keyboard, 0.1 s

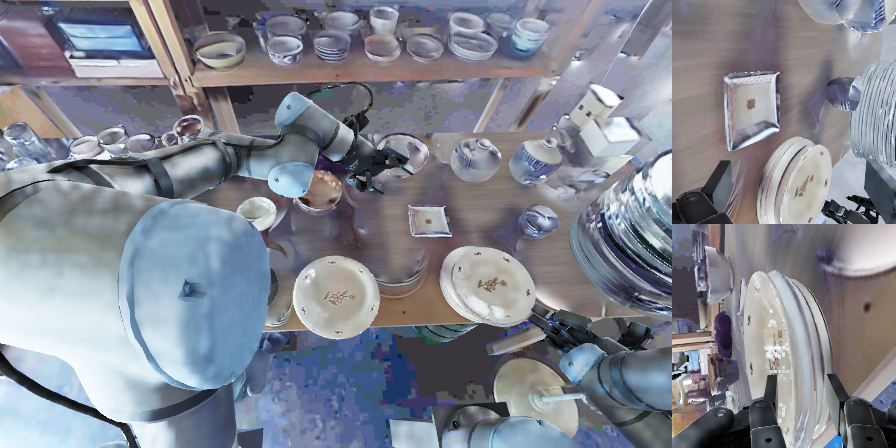R 481 699 195, -56 38 74, 24 92 -30, 35. L 166 578 481, 79 61 -5, 61 -80 1, 87. Camera 753, 2 85 53, 100 -3 0

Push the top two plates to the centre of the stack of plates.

R> d4 f1 w1 k3 q1 l3 x7
